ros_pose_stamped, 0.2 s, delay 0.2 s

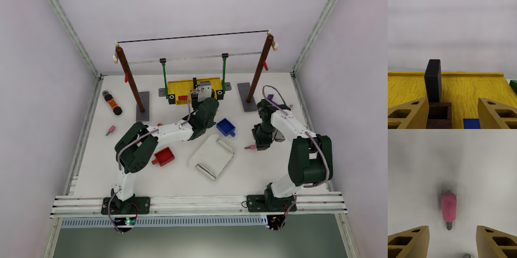R 255 -276 62, -1 4 -100, -100 -10 1, 39. L 441 -25 213, 99 6 -14, 7 -100 2, 43. Camera -172 10 950, 50 0 -87, -1 -100 -1
right_pose: {position: {x: 0.2553, y: -0.2763, z: 0.0625}, orientation: {x: -0.741, y: 0.671, z: 0.018, w: 0.010}}
right_gripper: {position: 0.0386}
left_pose: {position: {x: 0.4407, y: -0.0254, z: 0.2129}, orientation: {x: -0.753, y: -0.033, z: -0.657, w: 0.013}}
left_gripper: {position: 0.0428}

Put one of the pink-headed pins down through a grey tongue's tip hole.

right_pose: {position: {x: 0.2607, y: -0.2756, z: 0.0654}, orientation: {x: -0.733, y: 0.680, z: 0.015, w: 0.010}}
right_gripper: {position: 0.0387}
left_pose: {position: {x: 0.3830, y: 0.0080, z: 0.2015}, orientation: {x: -0.778, y: -0.027, z: -0.626, w: 0.046}}
left_gripper: {position: 0.0436}
